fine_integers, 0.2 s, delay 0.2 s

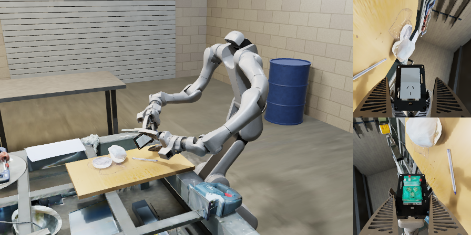R 564 137 149, 41 86 -29, -41 -11 -90, 84. L 590 177 137, 56 -81 -16, 41 10 91, 113. Camera 984 1676 823, -33 -88 -34, -94 35 0
56374,13653,14912,-17300,7055,-784,8382,58985,17687,13694,15222,8379,1514,11296

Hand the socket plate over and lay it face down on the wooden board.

57634,15401,14015,-18796,5536,-1886,6852,55345,22931,14148,18509,6018,1823,11434
